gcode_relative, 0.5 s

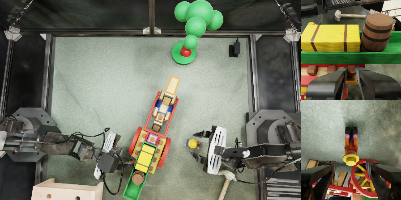R -30 -158 80, 12 48 -87, -97 23 -1, 53. L -89 64 102, -30 -82 -49, -94 34 -1, 11. Camera 14 -3 861, 15 1 -99, 1 -100 0

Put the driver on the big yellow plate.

T1 G91 G1 X0.0 Y0.5 Z-23.9 A0.0 B0.0 C0.0 S52.8
T2 G91 G1 X0.0 Y0.0 Z0.0 A0.0 B0.0 C0.0 S0.0
